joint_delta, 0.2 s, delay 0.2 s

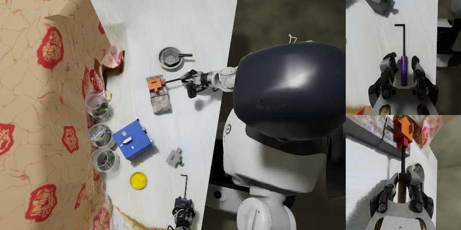R joints -131 -51 90 -122 -110 10 20, 323 -325 80, 89 -2 -45, 34 -62 71, 22. L joints 59 -10 -8 -100 76 -27 25, 197 266 28, 6 -74 -67, -100 -9 0, 39. Camera 269 191 1206, 6 -27 -96, -98 -20 0

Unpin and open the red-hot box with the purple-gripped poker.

R500500500500500500500478 L501487502513508501503461
